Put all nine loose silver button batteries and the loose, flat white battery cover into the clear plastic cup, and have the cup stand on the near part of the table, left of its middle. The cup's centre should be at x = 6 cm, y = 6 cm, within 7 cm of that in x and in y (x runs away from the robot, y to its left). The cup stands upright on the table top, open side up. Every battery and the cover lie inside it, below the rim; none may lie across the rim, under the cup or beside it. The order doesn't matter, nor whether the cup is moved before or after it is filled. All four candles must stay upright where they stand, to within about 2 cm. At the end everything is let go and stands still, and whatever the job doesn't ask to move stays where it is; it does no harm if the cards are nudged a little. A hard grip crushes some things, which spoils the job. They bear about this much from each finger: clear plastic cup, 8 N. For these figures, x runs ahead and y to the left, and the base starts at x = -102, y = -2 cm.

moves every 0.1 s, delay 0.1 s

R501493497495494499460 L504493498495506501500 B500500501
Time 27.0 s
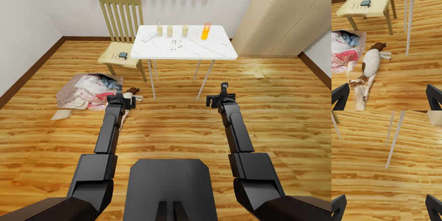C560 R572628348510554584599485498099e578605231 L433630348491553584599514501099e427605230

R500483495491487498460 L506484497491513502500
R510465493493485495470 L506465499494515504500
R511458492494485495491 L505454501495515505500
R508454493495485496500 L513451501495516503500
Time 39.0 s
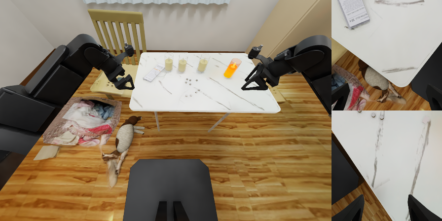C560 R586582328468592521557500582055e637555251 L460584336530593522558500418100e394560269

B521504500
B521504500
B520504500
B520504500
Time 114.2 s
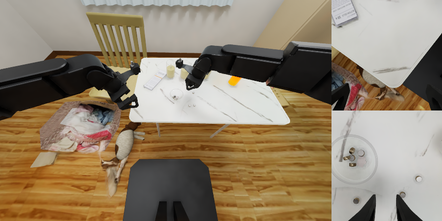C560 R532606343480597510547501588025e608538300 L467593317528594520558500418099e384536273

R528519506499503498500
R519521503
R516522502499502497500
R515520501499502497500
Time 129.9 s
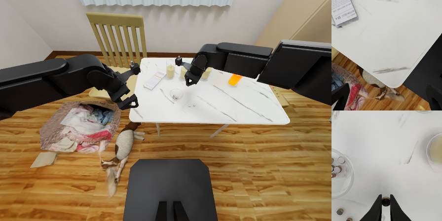C560 R532609351482598509549501587010e602539303 L467593317528594520558500418099e384536273

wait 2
R493498495
R486496489500498500500
R475495480500496500500
R468494476500496500500
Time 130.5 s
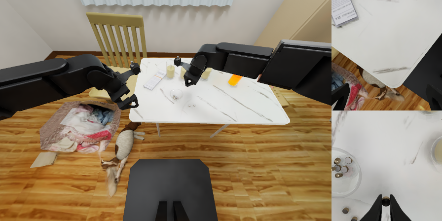C560 R530608348482598509549501587010e602539303 L467593317528594520558500418099e384536273

R473497482500495501500
R470502480500494501500
R472506478500497500500
R473517480500495500500
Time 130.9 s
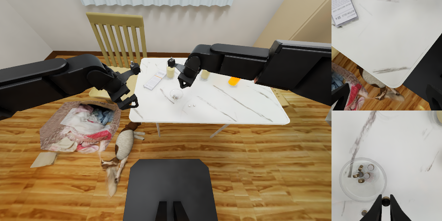C560 R522605343481598510548500588010e600540304 L467593317528594520558500418099e384536273

R479531482499493500500
R492532489498496498500
R499527495498498497500
R498515501500499499514
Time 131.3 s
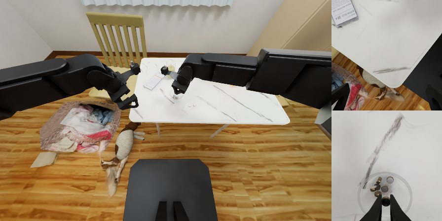C560 R516611338479597509543501590010e596543305 L467593317528594520558500418099e384536273

R498510501500499499510
R498500500499498498505
R497491501499497498500
R502481498
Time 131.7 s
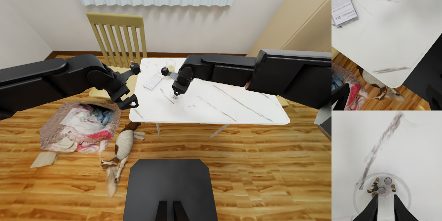C560 R517612338480598507541501591019e596543305 L467593317528594520558500418099e384536273

R508473497501497500500
R519484487501496500507
R529497483501498500507
R520505485500499500505
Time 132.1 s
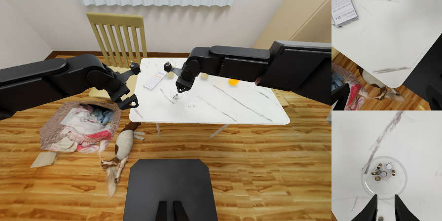C560 R522604336480598507538501593023e601539304 L467593317528594520558500418099e384536273

R519508484500498499500
R522512478499496499500
R520512482
R521514485
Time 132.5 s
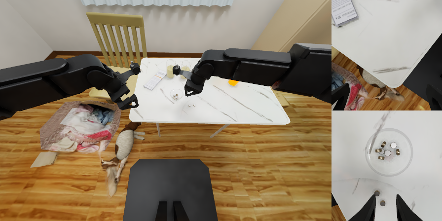C560 R530604331479598508536500593025e610538299 L467593317528594520558500418099e384536273

R517515483500497499500
R520517480499497499500
R516521487
R508521492
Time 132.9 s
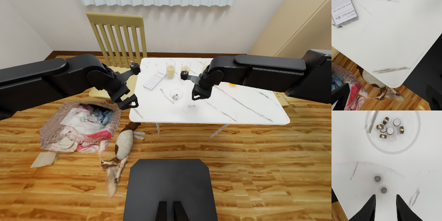C560 R537607328478597508534500594025e616538294 L467593317528594520558500418099e384536273

R504521493
R506519495
R507518496
R507516497499501497500
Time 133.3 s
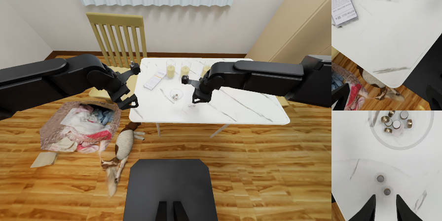C560 R537611326477597508533500595025e617540293 L467593317528594520558500418099e384536273

R507517498498501497500
R505517498
R504518499
R502516498
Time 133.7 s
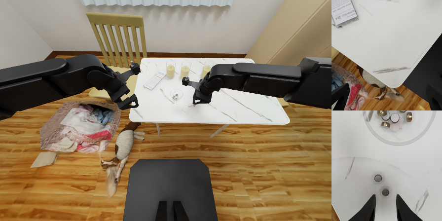C560 R539613326478597508534500594025e617541293 L467593317528594520558500418099e384536273

R502513497
R501510497
R500510497
R500510497
R501510497
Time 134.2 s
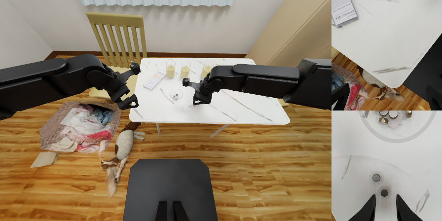C560 R539615326479597508534500594025e617541293 L467593317528594520558500418099e384536273

R499507497
R498504499
R498501500
hold
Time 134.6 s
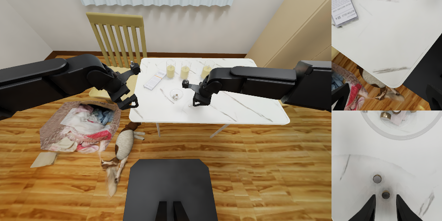C560 R539617326480598507534501594025e616542293 L467593317528594520558500418099e384536273

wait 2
R501504499
R501507498
R501506497
R501505498
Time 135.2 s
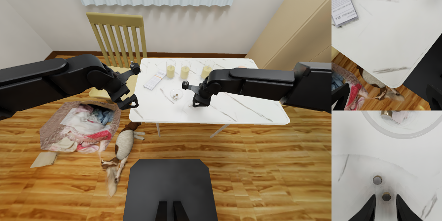C560 R540618325480598507534501594025e616543293 L467593317528594520558500418099e384536273

R500505501
R500507501
R500507500
R500504499
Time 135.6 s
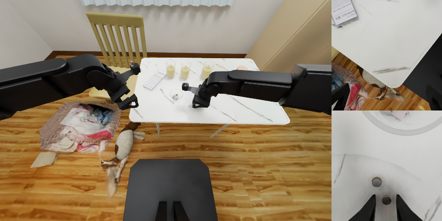C560 R540620325480598507534500594025e616544293 L467593317528594520558500418099e384536273

R500504499
R500504499
R500504499
R500504499
R500504499
R500504499
R500504499
R500504499500500500495
R500503499500500500495
R500503499500500500493
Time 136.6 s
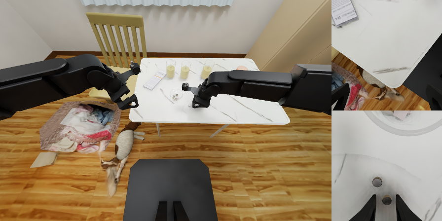C560 R540620325480598507533500594023e616544293 L467593317528594520558500418099e384536273

R500503499500500500493
R501503499499501500493
R501503500499501499494
R502503500500501499495
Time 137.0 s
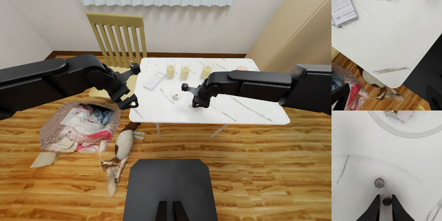C560 R539620325479598507532500595014e616544293 L467593317528594520558500418099e384536273

R502502501500501500495
R503502501500501500495
R503502501500501500495
R503502501500501500495
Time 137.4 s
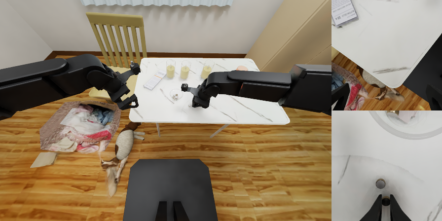C560 R539620325479598507532500595010e616544293 L467593317528594520558500418099e384536273

R503502501500501500506
R503496501
R503491501
R501481502
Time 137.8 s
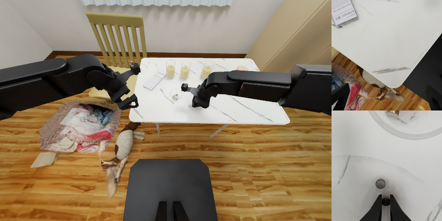C560 R539620325480598507532500595010e616544293 L467593317528594520558500418099e384536273

R497472503
R490467509
R485466512
R484473512
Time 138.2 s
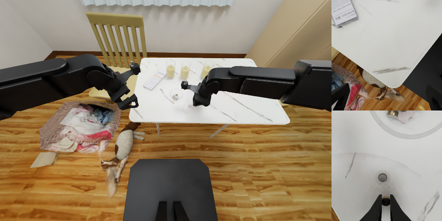C560 R539615325482598504534502594010e615542294 L467593317528594520558500418099e384536273

R484480507502499502500
R490486505
R491485506
R492486506
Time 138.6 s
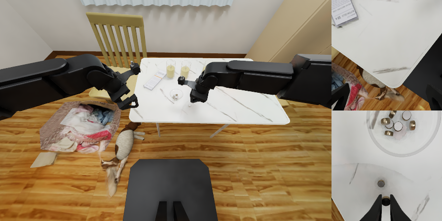C560 R535612326482598505533501594010e613540296 L467593317528594520558500418099e384536273

R494487505
R496489504
R496489504
R496489504
R496489504
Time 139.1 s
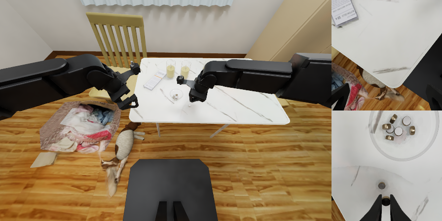C560 R534611327482598505533501594010e613540297 L467593317528594520558500418099e384536273

R497491504
R499495501
hold
hold
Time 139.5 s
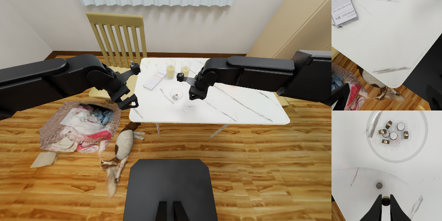C560 R533609328481598506533501594010e612539297 L467593317528594520558500418099e384536273

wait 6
R493499504500501500500
R485497507500502500500
R471495512500502501500
R465495516
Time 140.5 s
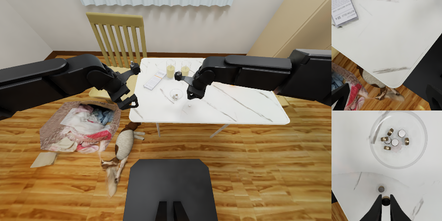C560 R529607328481598506534501594010e610539299 L467593317528594520558500418099e384536273

R466499519500503500500
R468503519500504500500
R480516513500504499500
R490527508500504499500
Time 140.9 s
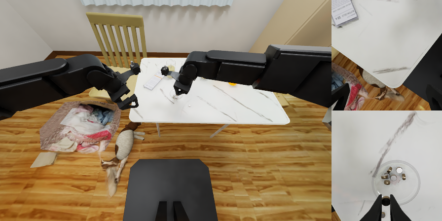C560 R516606334480598507537501593010e599541305 L467593317528594520558500418099e384536273

R500528504500503499500
R503526499498503498500
R503517499499502498514
R501511501500501498510
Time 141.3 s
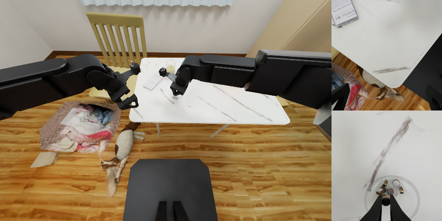C560 R514611336479597508541501591012e595544305 L467593317528594520558500418099e384536273

R501500502500501498505
R501490503499502498500
R508482497500503499500
R515476492501503500500
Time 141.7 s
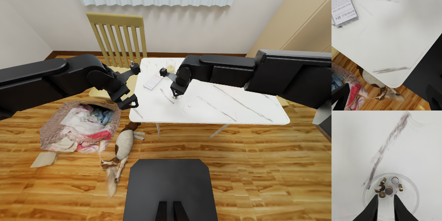C560 R515611336482598507543501590019e596543305 L467593317528594520558500418099e384536273

R525486482501502501507
R532502479500503500507
R523508482500501499505
R520513480499501499500e518500489
